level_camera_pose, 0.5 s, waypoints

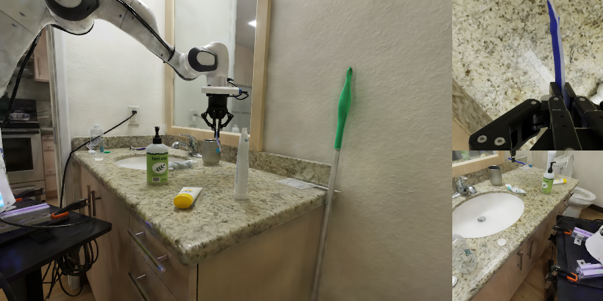R -34 75 903, 1 100 -9, -100 1 -3, 9. Camera 221, 1 15 99, 100 -4 0
R492519476501600491400501497009

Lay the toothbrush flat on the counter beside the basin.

R496544463505592462401500485000
